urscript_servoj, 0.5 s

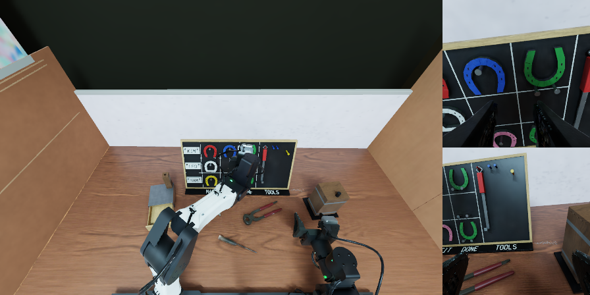R joints 4 2 0 -3 0 6, 244 -239 188, 100 5 -9, 4 -99 -10, 94. L joints -39 104 78 -2 -32 -10, 465 2 253, 93 -3 -38, -8 -99 -11, 31. Camera -44 65 849, 69 3 -72, 2 -100 -2
servoj([0.0681, 0.0323, 0.0083, -0.0599, -0.0036, 0.1081]) # right
rq_move(0) # right
servoj([-0.6774, 1.8066, 1.3558, -0.0285, -0.5578, -0.1702]) # left
rq_move(170) # left

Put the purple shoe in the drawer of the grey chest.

servoj([-0.6918, 1.9555, 1.4893, 0.0065, -0.6064, -0.1999]) # left
rq_move(168) # left
